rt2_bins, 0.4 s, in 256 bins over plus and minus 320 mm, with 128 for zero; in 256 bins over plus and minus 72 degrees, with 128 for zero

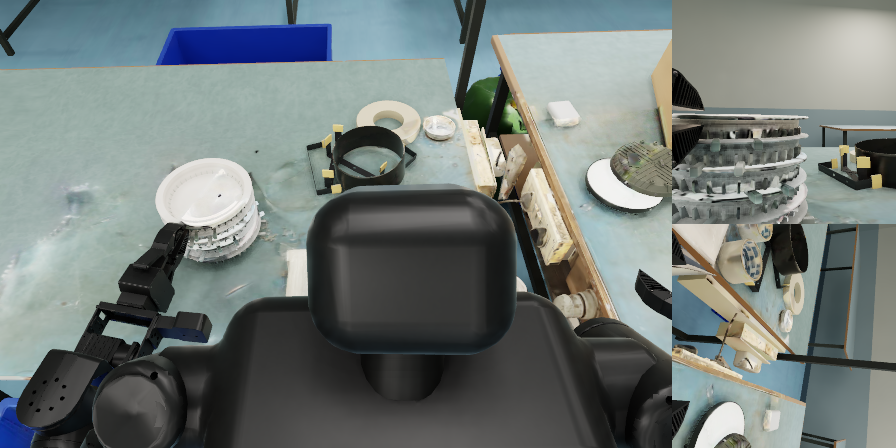R 268 -433 144, 88 38 -28, 40 -91 4, 94. L 357 345 119, 98 -21 1, 1 0 -100, 11. Camera -155 44 769, 63 3 -78, 0 -100 -3

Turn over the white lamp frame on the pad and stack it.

0 128 128 128 128 128 128 0 115 131 151 128 128 128 182
